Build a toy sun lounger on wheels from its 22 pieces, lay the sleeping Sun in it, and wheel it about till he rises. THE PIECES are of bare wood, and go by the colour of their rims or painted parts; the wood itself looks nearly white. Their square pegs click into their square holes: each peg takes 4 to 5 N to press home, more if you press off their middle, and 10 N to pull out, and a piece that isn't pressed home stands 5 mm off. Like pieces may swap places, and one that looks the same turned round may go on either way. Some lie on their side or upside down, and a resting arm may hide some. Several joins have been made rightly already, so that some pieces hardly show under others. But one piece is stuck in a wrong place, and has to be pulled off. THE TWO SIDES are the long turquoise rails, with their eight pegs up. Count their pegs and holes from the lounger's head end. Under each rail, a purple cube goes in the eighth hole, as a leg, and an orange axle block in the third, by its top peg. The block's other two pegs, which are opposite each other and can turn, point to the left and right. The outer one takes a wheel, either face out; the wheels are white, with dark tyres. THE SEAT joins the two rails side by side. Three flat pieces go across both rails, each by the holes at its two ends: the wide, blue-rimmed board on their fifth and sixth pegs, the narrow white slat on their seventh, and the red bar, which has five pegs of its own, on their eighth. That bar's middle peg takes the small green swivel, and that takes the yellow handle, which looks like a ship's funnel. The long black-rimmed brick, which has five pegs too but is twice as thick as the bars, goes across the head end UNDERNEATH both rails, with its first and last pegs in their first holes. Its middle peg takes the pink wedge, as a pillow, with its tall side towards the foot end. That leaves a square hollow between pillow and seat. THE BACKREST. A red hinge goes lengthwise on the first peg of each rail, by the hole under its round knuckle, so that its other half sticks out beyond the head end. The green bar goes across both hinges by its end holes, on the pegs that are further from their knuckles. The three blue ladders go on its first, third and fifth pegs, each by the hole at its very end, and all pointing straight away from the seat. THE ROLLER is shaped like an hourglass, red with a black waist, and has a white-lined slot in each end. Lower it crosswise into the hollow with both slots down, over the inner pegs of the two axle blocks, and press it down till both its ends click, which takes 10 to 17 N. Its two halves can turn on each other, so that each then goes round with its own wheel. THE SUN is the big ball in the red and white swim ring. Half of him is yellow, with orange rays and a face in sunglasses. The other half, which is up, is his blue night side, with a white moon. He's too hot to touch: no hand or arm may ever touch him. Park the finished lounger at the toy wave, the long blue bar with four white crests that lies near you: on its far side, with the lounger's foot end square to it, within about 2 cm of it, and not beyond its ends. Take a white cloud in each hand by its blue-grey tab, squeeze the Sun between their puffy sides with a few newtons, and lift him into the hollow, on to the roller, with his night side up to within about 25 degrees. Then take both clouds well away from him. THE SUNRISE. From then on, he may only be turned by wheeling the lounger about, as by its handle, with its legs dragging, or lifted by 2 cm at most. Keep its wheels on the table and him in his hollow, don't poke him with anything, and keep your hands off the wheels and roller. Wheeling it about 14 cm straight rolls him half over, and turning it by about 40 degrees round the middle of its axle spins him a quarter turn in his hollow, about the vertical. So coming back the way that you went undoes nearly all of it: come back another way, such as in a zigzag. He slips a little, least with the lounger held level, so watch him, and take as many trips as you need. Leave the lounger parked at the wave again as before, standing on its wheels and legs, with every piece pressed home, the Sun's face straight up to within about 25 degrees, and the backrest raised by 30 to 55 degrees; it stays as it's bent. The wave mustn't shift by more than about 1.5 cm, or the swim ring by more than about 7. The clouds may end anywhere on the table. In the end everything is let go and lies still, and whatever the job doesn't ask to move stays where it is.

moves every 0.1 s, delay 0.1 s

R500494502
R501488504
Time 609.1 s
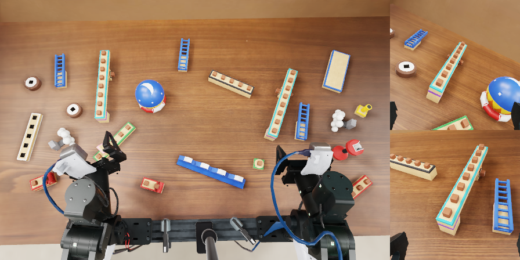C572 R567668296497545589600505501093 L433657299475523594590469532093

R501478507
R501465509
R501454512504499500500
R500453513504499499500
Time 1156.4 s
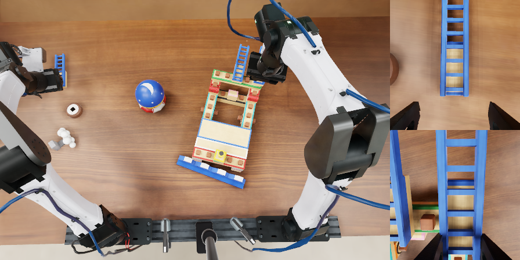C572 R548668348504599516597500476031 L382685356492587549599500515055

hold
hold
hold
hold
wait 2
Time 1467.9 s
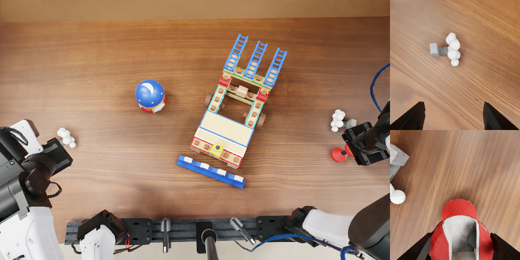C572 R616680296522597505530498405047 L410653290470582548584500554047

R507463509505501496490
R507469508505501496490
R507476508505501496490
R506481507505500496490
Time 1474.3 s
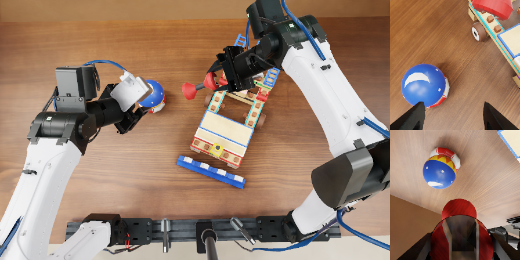C572 R507643332432573502530530409047 L468649321551571549560512421047

R478532484487496506490 L535495498506521497491
R483528486489497505490 L533495497506519497495
R488522488490498504490 L529497497505516496500
R492518490491498503490 L526498497504514496500
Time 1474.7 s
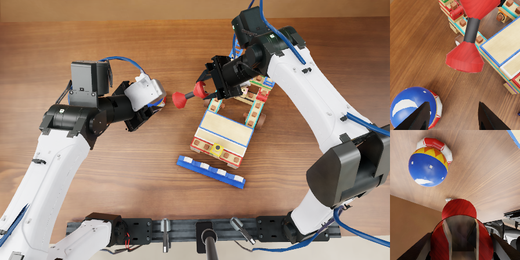C572 R501648329430571496531526409047 L476648321559568543546515413038

R494516492492498503490 L524499497503513497500
R494516493493498503490 L522499496503511497500
R495516493493498503490 L518498497503509497500
R495517492493498502490 L516500497502507497500
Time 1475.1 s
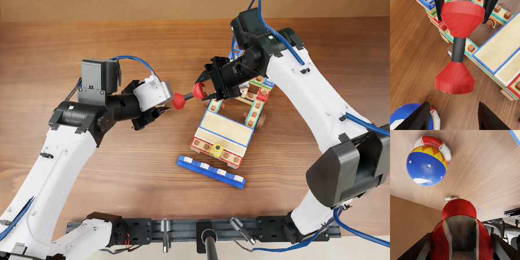C572 R501649328429570495531525408047 L481648321564566540538518409038

R496514493494498502490 L515503498500506497500
R497507496497498502490 L516505497500506498500
R498501498 L515506497499506498500
L513504496499505498500
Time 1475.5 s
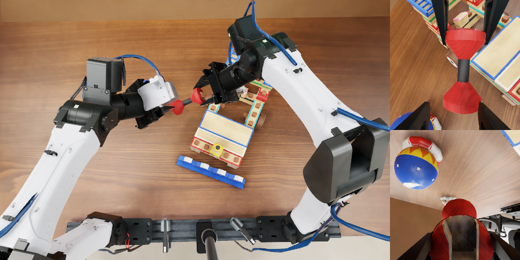C572 R500653327428568490532520407047 L484648322565565539535519408038

L509504497499504498500
L508502497500503498500
L508502496499503498500
L508503495499503498500
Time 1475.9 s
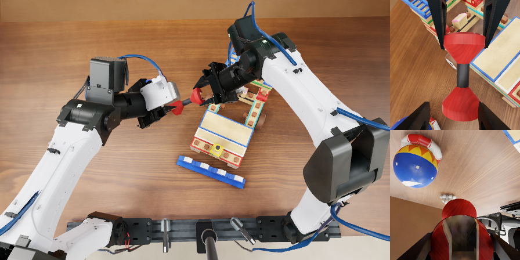C572 R500652326427568489532520407047 L485649322566565538534520408038

L507503495499503498500
L506503496499503498500
L504504496498502498500
L502505496
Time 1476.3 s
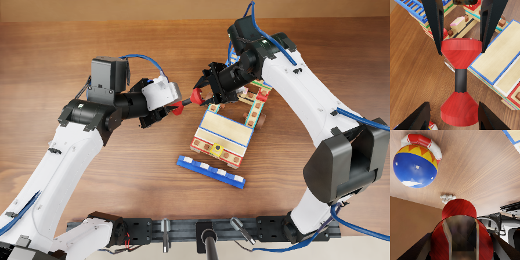C572 R500652326427568489532520407047 L486648322567564537533520408038

L501504497
L500504497
L500503498
L500502499
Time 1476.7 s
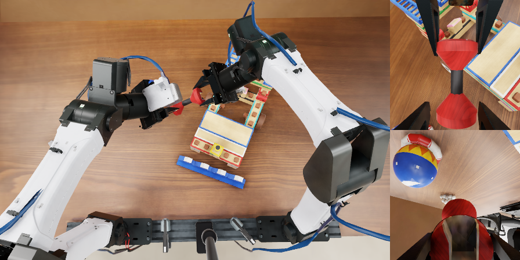C572 R500653326427568489532520407047 L487649321568563536532518407038

hold
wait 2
L502507501499499501500
L506514501497499501500
L507516502496498502500
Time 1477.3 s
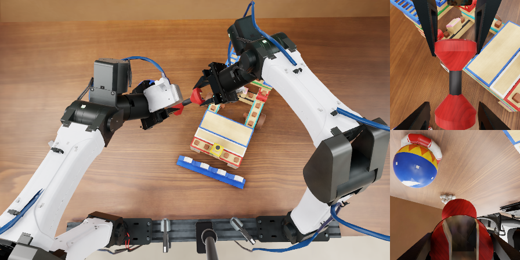C572 R500653326427568489532520407047 L488650321569563535531519407038

L506515503497497502500
L505512506498496502500
L505512506498496502500
L505513507498496502500
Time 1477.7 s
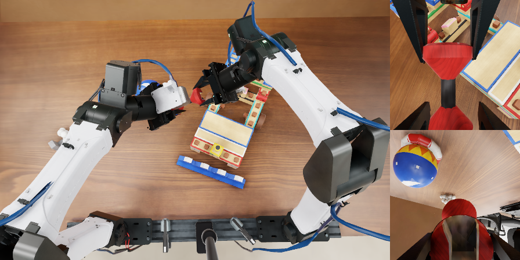C572 R500653326427568489532520407047 L491653322569564534530518406038

L504512506498497502500
L502510505498497502500
L502509506499497502500
L502507506499497502500
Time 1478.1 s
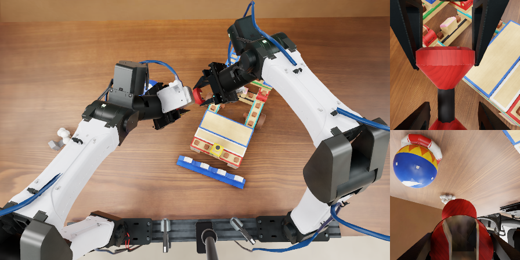C572 R500653326427568489532520407047 L494656323569564534530517406038

L501507506499497502500
L500503506500497501500
L500499507502497501500
L499499505501497501500
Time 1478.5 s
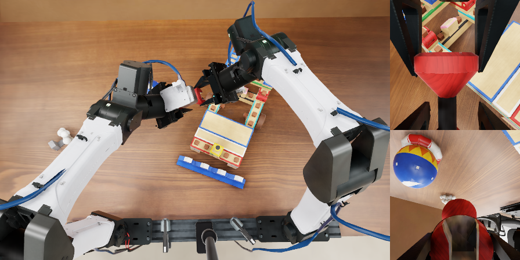C572 R500653326427568489532520407047 L495657324569563535530518406038

L498501503500497501500
L497501503500497501500
L497501503500497502500
L497501503500497502500
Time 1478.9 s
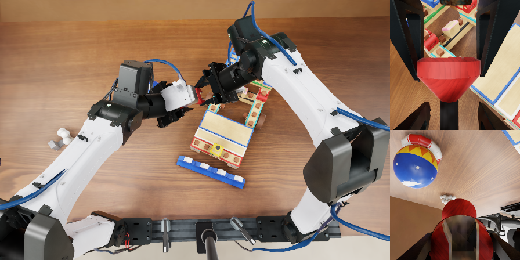C572 R500653326427568489532520407047 L496657324569563535531518407038

L497501503500497502500
L497501502
L498500502
hold
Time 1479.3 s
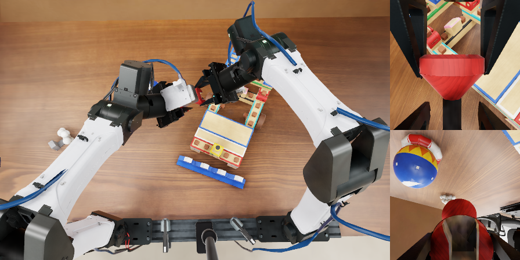C572 R500653326427568489532520407047 L495657325568564536532519407038

hold
L500499500500500500462
L500499500500501499462
L500499499500500500486
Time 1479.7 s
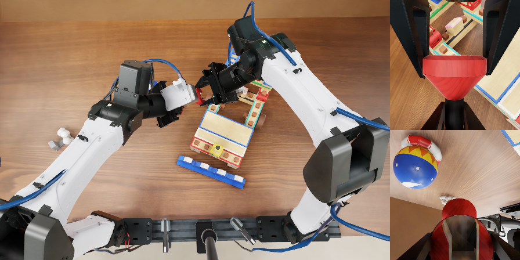C572 R500653326428568490532520408047 L495657325567564537533519407014

L499500500500500500487
L499500500500500500487
L499500500500500500487
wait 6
R500499501500500500514
R500499501500500500514
R500499501500500500512
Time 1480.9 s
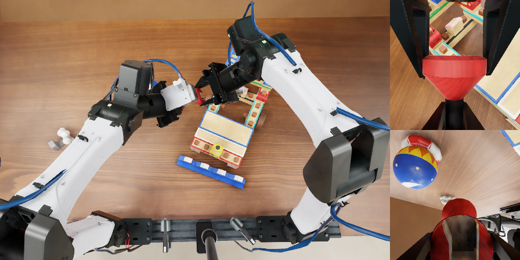C572 R500653326428568489532520407054 L495657325567564537533518407013

L501498501
L501498501
hold
R505496503
R509492504500501500500
R514488505
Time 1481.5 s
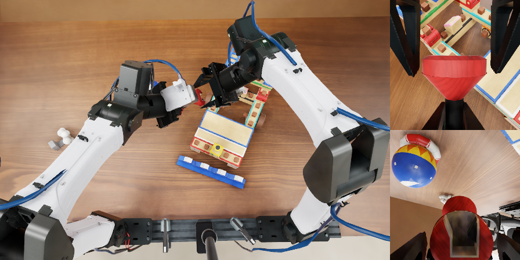C572 R500652326428568489533519407060 L495657325567565536533518407013

R519485507
R520482508
R519482508504500501500
R512489506504499501500
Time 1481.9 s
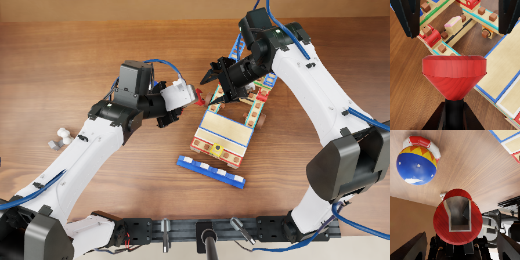C572 R505647327428568489531517407060 L495657325567564536533518407013

R506495505503499500500
R502498503
R502499503
R502501502
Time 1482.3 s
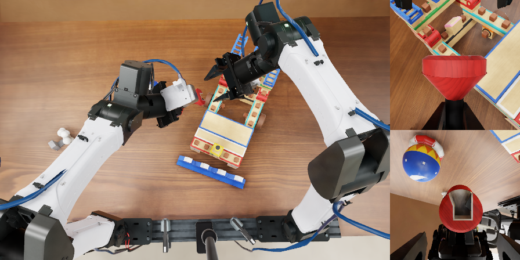C572 R507645327428568490532520407060 L495657325567564537533518407013

R502501502
R502501503
R502502502
R501502502
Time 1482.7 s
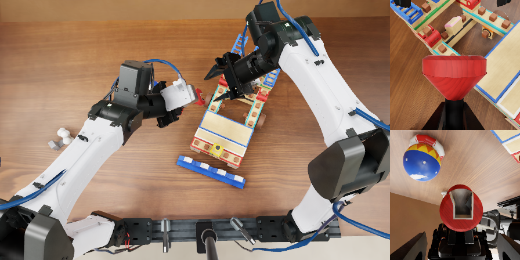C572 R508644328428568490532521408060 L495657325567564537533518407013

R501503501
R500503501
R500503501
R500503500
R500502500
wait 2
R509501501504500499500
R518500502508500497500
R532499501514499495500
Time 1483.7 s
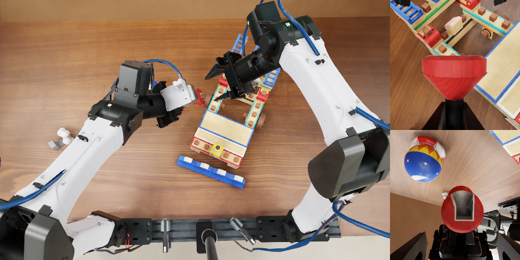C572 R509645329428568491532521408060 L495657325567564537533518407013

R541496499520498492500
R531492497518497494500
R532491496519496493500
R536495494520496491500
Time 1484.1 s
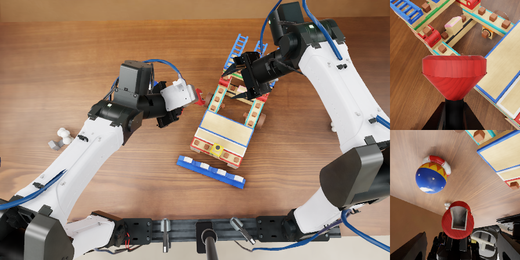C572 R519644330432573501533532411060 L495657325567564537533518407013

R530498494515497492500
R533497493517496490500 L508498506499503503490
R535498492519495489500 L516497513498506506490
R529499492515497490500 L515497513499506505490
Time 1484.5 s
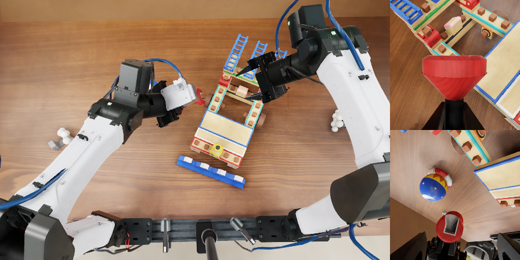C572 R529644330437577511538543418060 L496656326567565535531518407013

R532498491516496489500 L520502517499508509490
R535499489516496487500 L525505519497511513490
R530501490513497489500 L523504519499510511490
R532500489515496487500 L524507518500511512490
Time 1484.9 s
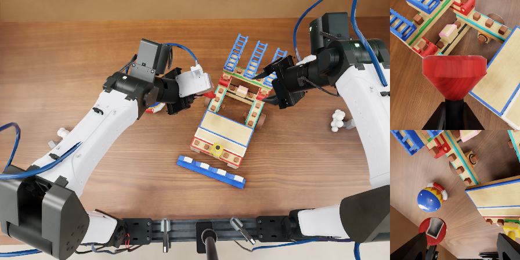C572 R540644328444580521544550425060 L504655331565572526520516403013

R536502487516495485500 L526509516499513514490
R530502487512496487500 L523509514500511511490
R531501486512496485500 L524514511501512511490
R534503484513495483500 L524516508499513513490
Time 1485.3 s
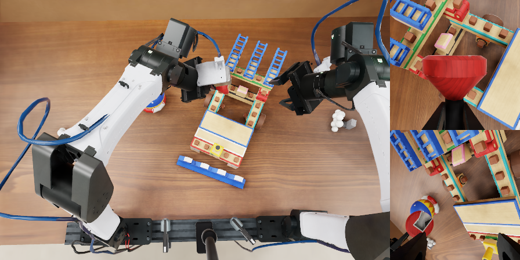C572 R550644326453583531552554433060 L512656335559579516506515401013

R529504486510497486500 L521514508500511510490
R531504484511496484500 L522519505500513511490
R534506483511496481500 L522521502499514513490
R528506484508497484500 L518518503500511510490
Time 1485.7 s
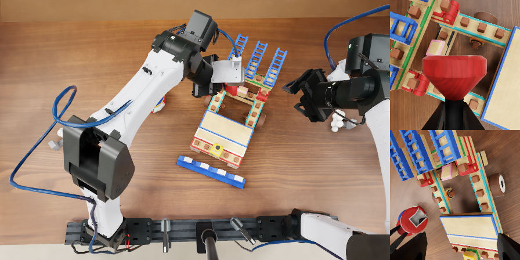C572 R559644322464585539560553440060 L519658336552585507492513401013

R529504482509496482500 L519523498499513511490
R533507480509496480500 L518525495498515513490
R527507482506497484500 L516521498500512510490
R529507480506497482500 L515525495500512510490
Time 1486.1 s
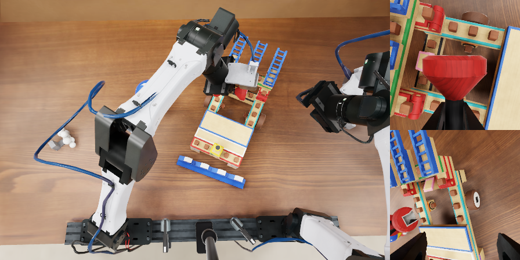C572 R569645317476586546569548446060 L526662335544590498478509403013

R531509478506496480500 L512525491499513511490
R525509480504497483500 L509521495499510508490
R526508479503497481500 L508522494499509508490
R530510476503497479500 L505521493498508508490
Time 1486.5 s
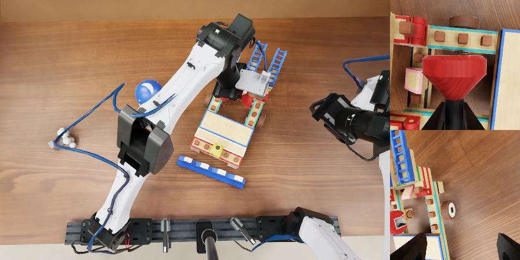C572 R577647312489586551578539450060 L531666333537593493466506406013

R525510479502498482500 L503517495499506506490
R524509478501497481500 L502515497499505505490
R524511478500497481500 L499513498499503504490
R523512477499498483500 L499513499499502504490
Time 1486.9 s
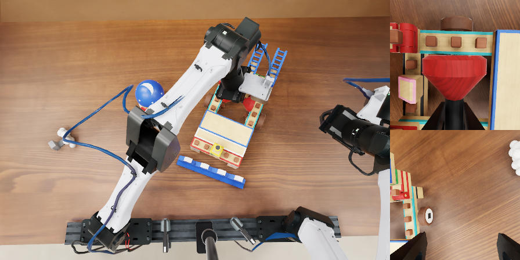C572 R585649306503585553584527453060 L532668331534594491461505408013

R520510479499498484500 L498513498499501503490
R517509482498498485500 L499513499499501503490
R514509483498499487500 L498513497498501503490
R512508486498499489500 L498511496498501503490
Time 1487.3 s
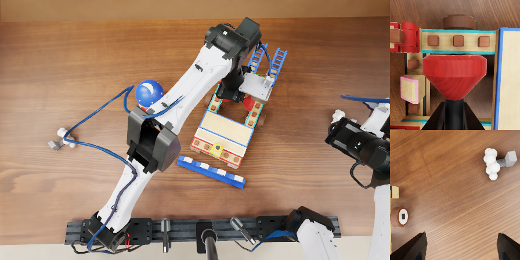C572 R591650300514584553588514454060 L533669332533594492460506409013

R510508488498500491500 L498508496498500503490
R509508490499500492500 L498505497
R508508490499500493500 L499503499
R508507489499500493500
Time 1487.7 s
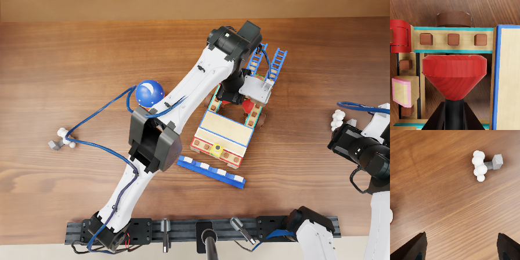C572 R594651298520583552589507455060 L532671331530595490459504409013

R507507489498500493500
R506507491498501494500 L500497501
R505507493499501496500 L500497501
R503507494499501497500 L500497501
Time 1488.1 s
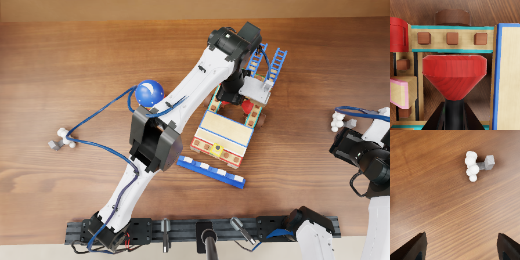C572 R595652296524582552589502455060 L532672331530595490459503409013

R502506495 L500497500
R501505496 L500497501
R501505496 L500497501
R501506496 L500497501
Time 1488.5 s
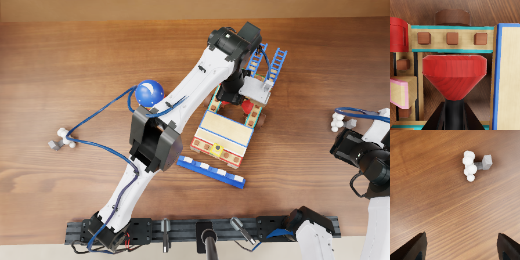C572 R596652295525582551589501455060 L532672331530595490459503409013

R501504497 L500497500
R501503498 L500497501
R500501500 L500497501
L500497501
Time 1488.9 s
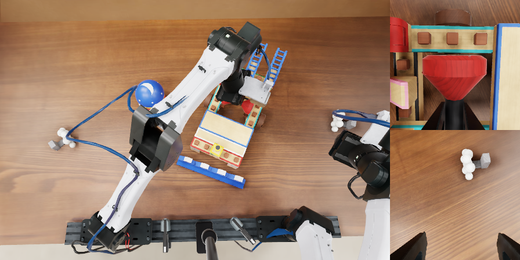C572 R596653294526582551589500455060 L532672331530595490459503409013

L501497501
L500497500
L500497501
L499503502
L498507503
L498508501
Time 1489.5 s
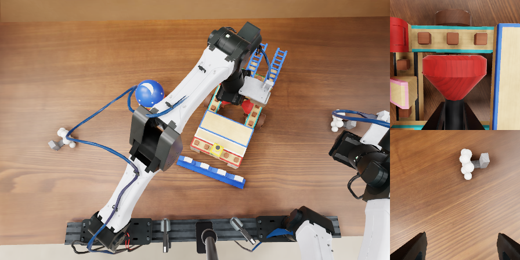C572 R596653294527582551589499454060 L533673332530595490459504409013

L498509499499500500490
L498507500
L498506500
L497504499
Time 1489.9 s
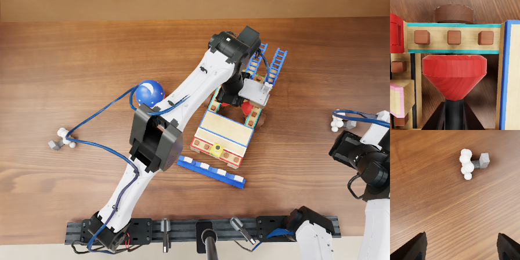C572 R596653294527582551589499454060 L533676332530595489459502409013

L498503500500500498490
L497502500
L498497500
L498492500
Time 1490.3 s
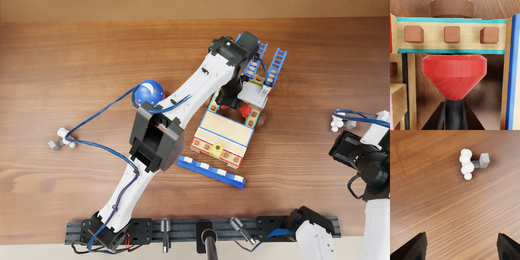C572 R596653294527582551589499454060 L532681331529595488459501409013

L498490501
L499490501
L499490501
L499490500
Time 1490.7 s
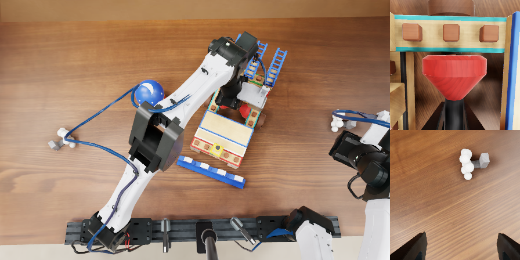C572 R596653294527582551589500454060 L532680331529595489459501409013

L500494499
hold
L501502499
L500503499
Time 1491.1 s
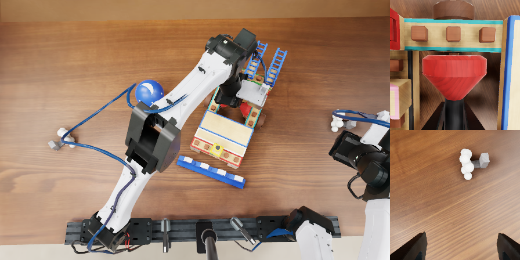C572 R596653294527582551589500454060 L532678332531594489460503409013

L500502500
L500502500
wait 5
L500505500
L500508501499500501490
L500513501
L500516501
L500517501
L499520499497500503490
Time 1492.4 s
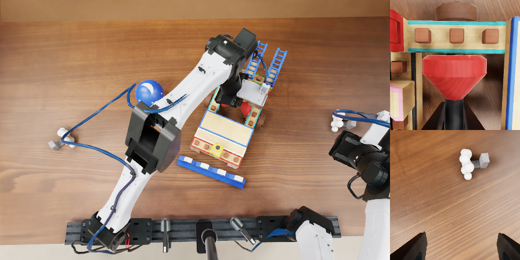C572 R596653294527582551589500454060 L533678332532594490459505409013

L499522499496500503490
L499524499496500503490
L499522499497500502490
L500519500497500502490
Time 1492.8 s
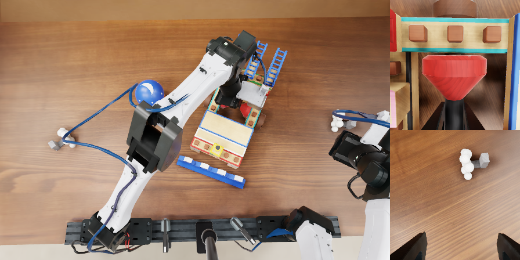C572 R596653294527582551589500454060 L533680332531594489459503409013

L499520500497500502490
L499519499497500502490
L499518499497500502490
L499517499497500502490
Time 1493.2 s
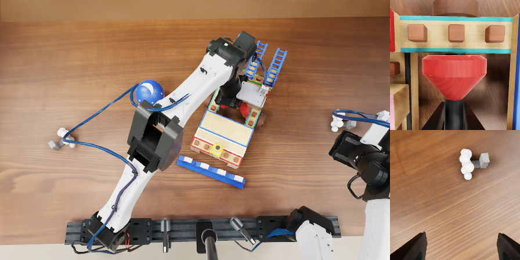C572 R596653294527582551589500454060 L533681332531594489459503409013

L499517499497500502490
L499517499497500502490
L499516499498500502490
L499513500
L499507500
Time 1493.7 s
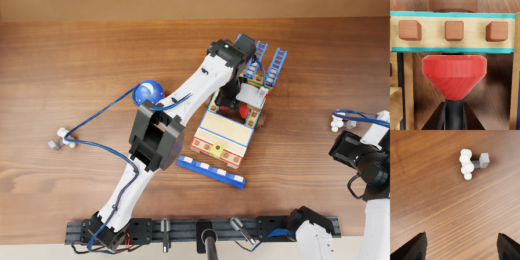C572 R596653294527582551589500454060 L533684332530594487459501409013

L499504500
L499503500
L499503499
L499502499
L499502499
